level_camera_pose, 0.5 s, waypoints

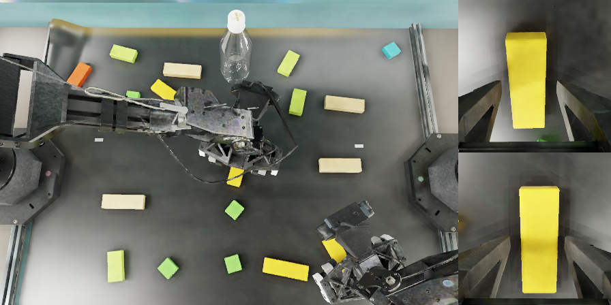R 212 685 -23, -10 98 19, 89 0 47, 42. L 16 685 169, 1 100 0, 96 -1 -27, 43. Camera 704, -1 96 27, 100 1 0
R553671244490598519589500547042 L504671292501600500596499473043

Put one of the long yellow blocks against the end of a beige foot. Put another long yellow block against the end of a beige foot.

R553671244490598519589500546023 L504671292501600500596499473024
